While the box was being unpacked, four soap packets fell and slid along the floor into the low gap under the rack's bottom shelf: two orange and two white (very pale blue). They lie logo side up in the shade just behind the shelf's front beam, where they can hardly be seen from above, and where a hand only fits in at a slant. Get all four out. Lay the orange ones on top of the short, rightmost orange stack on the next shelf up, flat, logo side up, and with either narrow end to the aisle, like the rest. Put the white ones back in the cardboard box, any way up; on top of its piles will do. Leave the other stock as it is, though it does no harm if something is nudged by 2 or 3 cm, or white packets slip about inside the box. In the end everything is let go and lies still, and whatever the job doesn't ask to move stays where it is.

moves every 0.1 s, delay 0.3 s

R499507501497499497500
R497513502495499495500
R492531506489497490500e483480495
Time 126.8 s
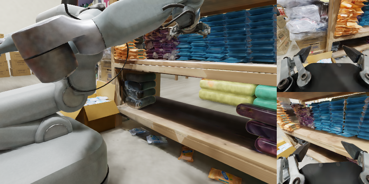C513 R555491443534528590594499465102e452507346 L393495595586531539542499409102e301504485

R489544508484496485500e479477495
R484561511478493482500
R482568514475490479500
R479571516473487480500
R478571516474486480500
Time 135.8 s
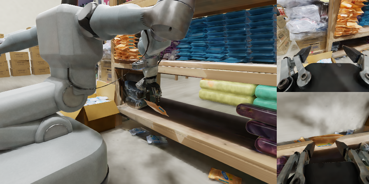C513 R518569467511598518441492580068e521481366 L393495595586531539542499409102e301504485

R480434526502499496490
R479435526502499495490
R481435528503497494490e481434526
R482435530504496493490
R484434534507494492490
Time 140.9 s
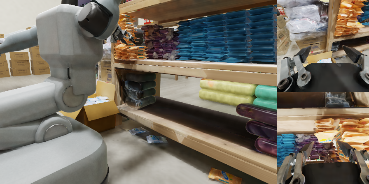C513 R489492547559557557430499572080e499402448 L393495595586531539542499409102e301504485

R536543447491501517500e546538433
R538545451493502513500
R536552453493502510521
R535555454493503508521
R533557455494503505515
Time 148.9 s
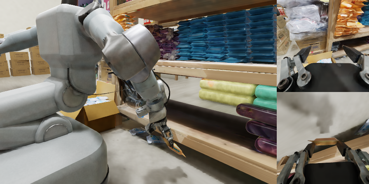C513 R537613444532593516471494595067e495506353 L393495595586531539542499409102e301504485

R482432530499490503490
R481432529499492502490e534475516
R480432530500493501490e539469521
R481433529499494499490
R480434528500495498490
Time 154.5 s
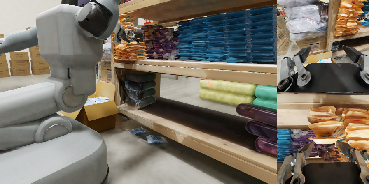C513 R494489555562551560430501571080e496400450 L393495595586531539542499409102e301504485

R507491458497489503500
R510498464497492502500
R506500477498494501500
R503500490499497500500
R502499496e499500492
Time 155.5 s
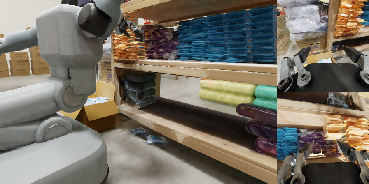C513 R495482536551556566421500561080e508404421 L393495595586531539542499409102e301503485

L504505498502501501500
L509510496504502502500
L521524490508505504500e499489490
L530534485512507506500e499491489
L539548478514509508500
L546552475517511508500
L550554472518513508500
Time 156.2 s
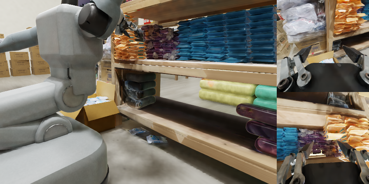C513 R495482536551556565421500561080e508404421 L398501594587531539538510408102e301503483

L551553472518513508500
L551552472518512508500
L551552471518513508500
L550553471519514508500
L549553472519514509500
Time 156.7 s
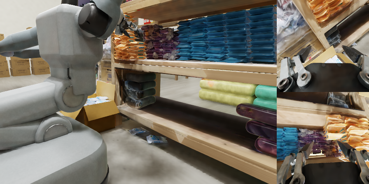C513 R495482536551556565421501561080e508404421 L419528584588534534516546413102e301504485

L547554472520515511500
L546555472521516512500
L544557472523519516500
L542558471524521519500
L538555473526524522500
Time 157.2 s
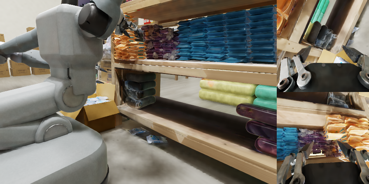C513 R495482536551556565421501561080e508404421 L443554572588540527485576437102e302508505

L534556472527527525500
L532557476529527525500
L533560477529526524500
L530565477526524523500
L527567480525522521500
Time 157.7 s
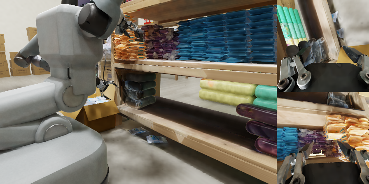C513 R495482536551556565421501561080e508404421 L462584559576563517437577494102e317517537

L519571488527522516500
L514575492528523512500
L504578503532521506500
L501575509535520500500
L500570514528514501500
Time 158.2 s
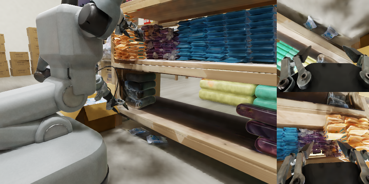C513 R495482536551556565421501561080e508404421 L476615551560576527426538556102e342542540

L506561516521509502500
L520543523512504501500
L523538523504501502500
L522522521
L514515516
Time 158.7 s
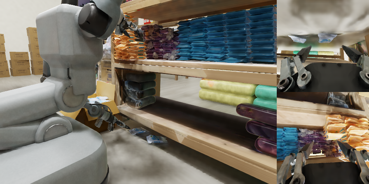C513 R495482536551556565421501561080e508404421 L482645556568559543445503583102e354551535

L505508508
L502503504
hold
hold
hold
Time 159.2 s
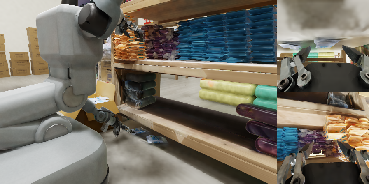C513 R495482536551556565421501561080e508404421 L489654563568559544445500584102e366555534

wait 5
L504502502
L508505505500501500500
L513508508
L514510512501501500500
L512509510
L508509510501501501500
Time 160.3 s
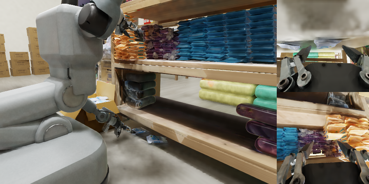C513 R495482536551556565421501561080e508404421 L492656564568559544446500584102e368556534

L504506505500501501460
L501502502500500501460
L499501500500500501460
L499501499500500500477
L500501499500500500482
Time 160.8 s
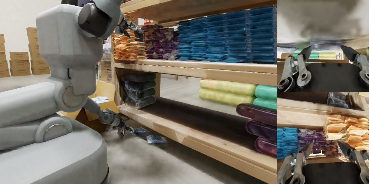C513 R495482536551556565421501561080e508404421 L497659568569558543447500585083e375557534

L500501499500500500482
L500500499500500500482
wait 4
L495496497
L490493494
L482487489499501501490
L478483483498501503490
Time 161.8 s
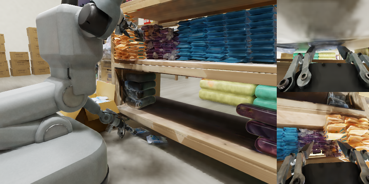C513 R495482536551556565421501561080e508404421 L497659567569558543447500585069e374556534

L476479477496501504490
L477477472494502505490
L471474468492502507490
L466470465492502509490
L465467461492502509490
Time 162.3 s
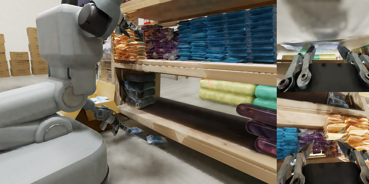C513 R495482536551556565421501561080e508404421 L485653560565565540448500585069e361553536

L466466461492502508490
L466462464494501506490
L464459468496500504490
L465451475501500498490
L466444483505500493490
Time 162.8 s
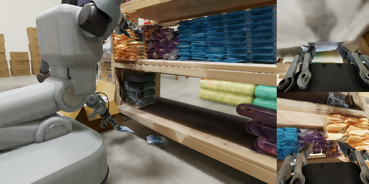C513 R495482536551556565421501561080e508404421 L466641542553580529450502586069e344544539

L465440495506499491490
L464438503506499491490
L464439517506499492490
L464442522505499492490
L463449533505499493490
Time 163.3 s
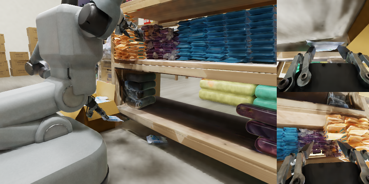C513 R495482536551556565421501561080e508404421 L447615536558574534449500586069e326525542

L461458539504500495490
L461469549503500497490
L461478554502500497490
L461486560503500498490
L460492563
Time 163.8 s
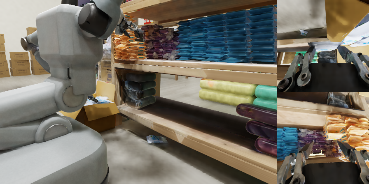C513 R495482536551556565421501561080e508404421 L428590551565564541447500585069e318486555

L461494564
L462495566502500500490
L466496559e501481494
L470496552503501500490e492490490
L480496537
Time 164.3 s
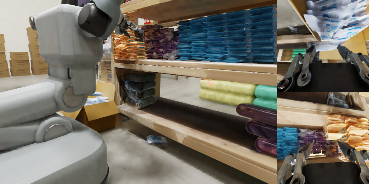C513 R495482536551556565421501561080e508404421 L409584580567561542446501584069e329455564

L486497526
L494497512
L497498506e495501496
L500498502e495501496
L501498502
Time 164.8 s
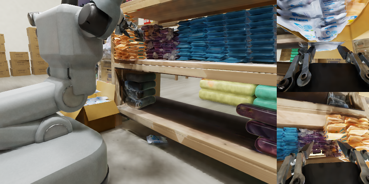C513 R495482536551556565421501561080e508404421 L398584597567561542447500585069e329450561

L501499502
hold
hold
hold
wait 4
L503505501
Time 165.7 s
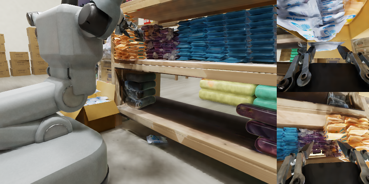C513 R495482536551556565421501561080e508404421 L397583598567560543447499585069e327451560

L506509502
L511516505
L514521508e485531496
L511518507e486528496
L507512507
L502510505
L501510503
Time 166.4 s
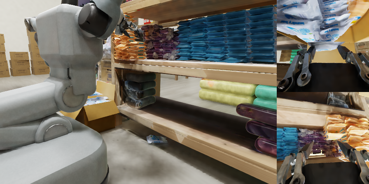C513 R495482536551556565421501561080e508404421 L402591599568561542447500585069e324459560

L500505503501499500524
L500501502500499500524
L500499500500500499520
L501499499500500500506
hold
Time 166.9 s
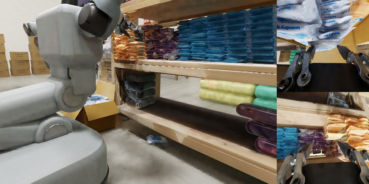C513 R495482536551556565421501561080e508404421 L403595601567560543446499584078e321465559

hold
hold
hold
hold
hold
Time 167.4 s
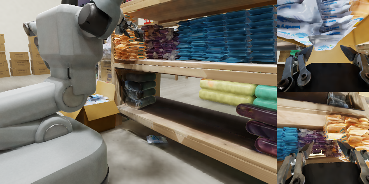C513 R495482536551556565421501561080e508404421 L404595601567560543446500584091e322464559

hold
L496495497
L493490495
L490484489
L489481483
L503485471499502500500
L517491462499504500500
L536496452499505499500e495509498
L544500447500505500500e491521498
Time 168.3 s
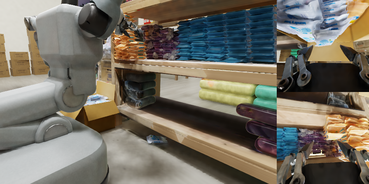C513 R495482536551556565421501561080e508404421 L400588597567560544447499585091e324457560

L554502444499506499500
L556504445499506499500
L558505448500505498510
L558507448499505498510
L556515455499504498507
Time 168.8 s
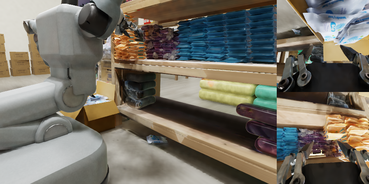C513 R495482536551556565421501561080e508404421 L419588573570561537455497589091e322466559

L555522462
L553534468500503499500e506591470
L553541471500504499500e514586466
L548547477499504500500
L549549476499505500500
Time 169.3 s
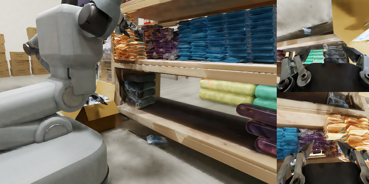C513 R495482536551556565421501561080e508404421 L447596549574560531462498593100e321501554

L549550478500506500500
L548552476500506500500
L548553479500507501500e545545480
L549554479500508501500
L550552485500510501500
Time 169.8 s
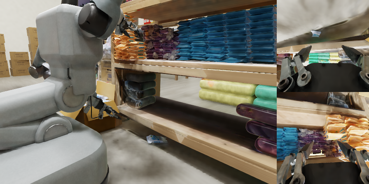C513 R495482536551556565421501561080e508404421 L473618536578558524472499596100e335536540

L551551489500512500500
L548543501501509500500
L542537507501506501500
L540529512e551507504
L539524515e551504504
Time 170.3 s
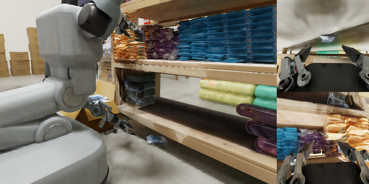C513 R495482536551556565421501561080e508404421 L499641526581558509489500599100e360553534

L529517513
L518512509
L507508504
L503503501
hold
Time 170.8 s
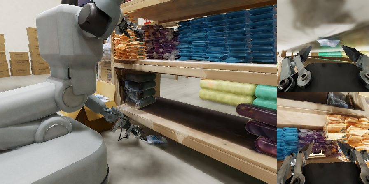C513 R495482536551556565421501561080e508404421 L518653531581558506493499600100e382557535

L501500498
L502499498
L502499498
hold
hold
hold
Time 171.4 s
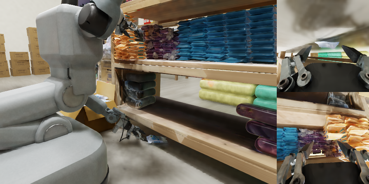C513 R495482536551556565421501561080e508404421 L519654532581558507493499600100e384557534

hold
L504503501
L508506502
L514509504500500498500
L516511506
L512512507501499499500
L510510507
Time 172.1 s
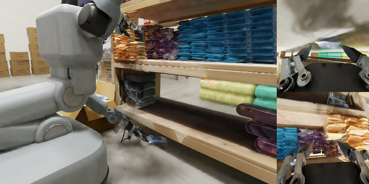C513 R495482536551556565421501561080e508404421 L522655531582557506493500600100e387557533

L504507504500500500460e512498501
L501503504500500500460e506497504
L498502503501500500460
L498502502501500500478
L498501501500500501483
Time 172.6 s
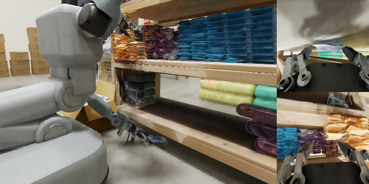C513 R495482536551556565421501561080e508404421 L527658532583555506493500600082e396558531

L498501501500500501483
L498501501500499500483
L498501501
L499501501
hold
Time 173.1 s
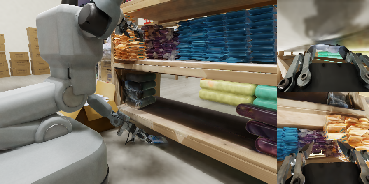C513 R495482536551556565421501561080e508404421 L527658533583555506493500600067e396557531

hold
L494497500
L489493500
L480488496500501501490
L477482491500502501490
L473479485500504501490
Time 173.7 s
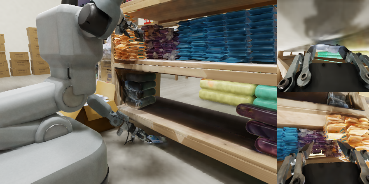C513 R495482536551556565421501561080e508404421 L525658533583556507492500600067e393557532

L470479481500505502490
L461478477500505504490
L455476474501506505490
L453473472501507505490
L453472473500507505490
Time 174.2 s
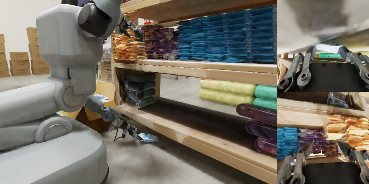C513 R495482536551556565421501561080e508404421 L509653531579561505496497600067e376554539

L454468476500506504490
L454466479500505504490
L452459484499504503490
L451452489499503502490
L453446497498501501490
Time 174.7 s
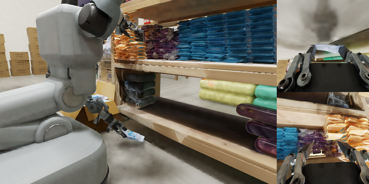C513 R495482536551556565421501561080e508404421 L482643522571571500506494600067e354543548

L457442500
L459441510498499499490
L459442514
L461445522
L461449526
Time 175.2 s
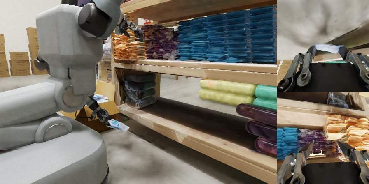C513 R495482536551556565421501561080e508404421 L456621523567574498508496600067e333519555

L461454534499499498490
L461457538499497498490
L459466544500492496490
L459471547500487494490
L454485549499479493490
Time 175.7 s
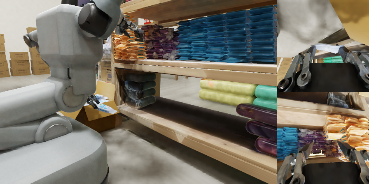C513 R495482536551556565421501561080e508404421 L433597538568573498506498600067e320480558

L453492553500472491490e511477504
L457499545501473491490e509495508
L463502537502476492490
L477502524501483494490
L486502514500490497490
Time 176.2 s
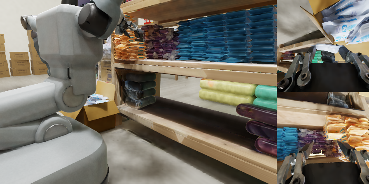C513 R495482536551556565421501561080e508404421 L412586564574563524471498596067e321456556

L496499506500496498490
hold
L502499499
L502499499
L502498498
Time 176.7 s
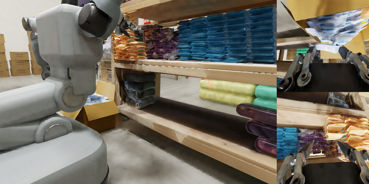C513 R495482536551556565421501561080e508404421 L403587574571558540451499587067e321458557

L501499499
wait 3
L503503501
L505507502
L507513505
L508517508
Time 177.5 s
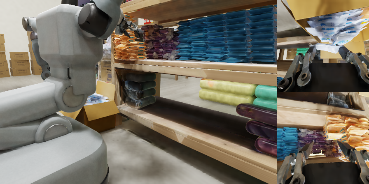C513 R495482536551556565421501561080e508404421 L403587574571557540451500587067e321459557

L506515507
L504512506
L501510504
L501508503
L501504502500500500524
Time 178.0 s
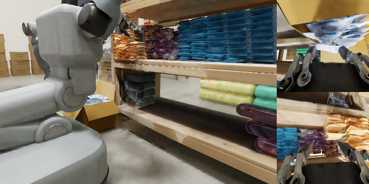C513 R495482536551556565421501561080e508404421 L406593575571557540451500587067e320466558

L501501501500500500524
L499501501500500500520
L499501501501500500506
hold
hold
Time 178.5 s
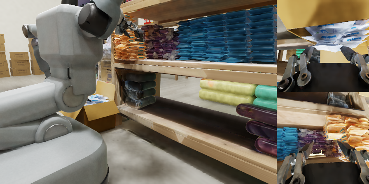C513 R495482536551556565421501561080e508404421 L407596576572557540451500587087e320469558

hold
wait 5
L497495498
L494491496
L486480492
L480471489
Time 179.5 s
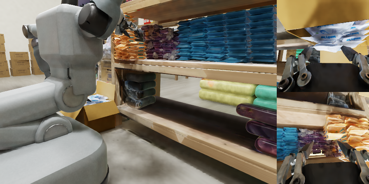C513 R495482536551556565421501561080e508404421 L407596576572557541451499587090e320469558

L479465492
L484460496
L491468501
L496479501
L500489500
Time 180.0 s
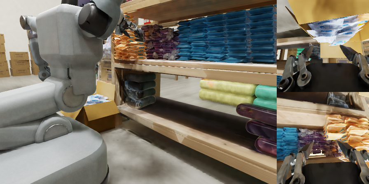C513 R495482536551556565421501561080e508404421 L398584573571557540451499587090e319456554

L501495501
L502498500
hold
hold
hold
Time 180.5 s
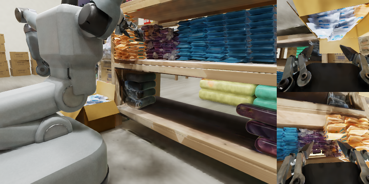C513 R495482536551556565421501561080e508404421 L396576573571557541451499587090e318447548

hold
hold
hold
hold
hold
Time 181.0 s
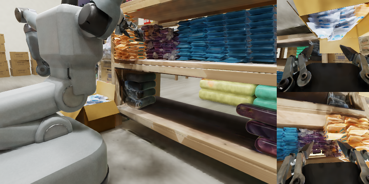C513 R495482536551556565421501561080e508404421 L396576573572557541451499587090e318447548

hold
hold
hold
hold
hold
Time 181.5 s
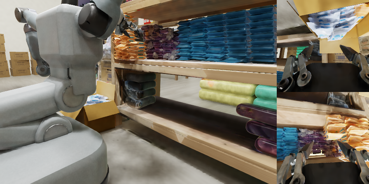C513 R495482536551556565421501561080e508404421 L396576573572557541451499587090e318447548

done
